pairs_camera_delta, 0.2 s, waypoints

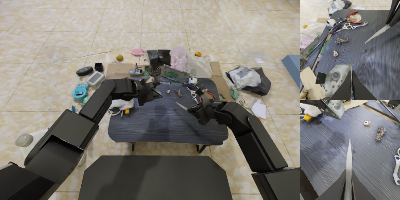R 181 46 595, -53 1 85, 74 -49 47, 8. L 31 -23 621, 74 11 66, 21 90 -38, 2. Base. Camera 633, 0 -50 -86

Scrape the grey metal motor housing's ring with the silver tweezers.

R: position x=-2 y=-12 z=-12 rotation rx=-2.1 ry=-2.0 rz=-3.5 grip=-8 | L: position x=+7 y=+24 z=-13 rotation rx=+2.0 ry=+0.4 rz=+0.1 grip=-2 | base forward=+0 left=+0 turn_left=+0.0
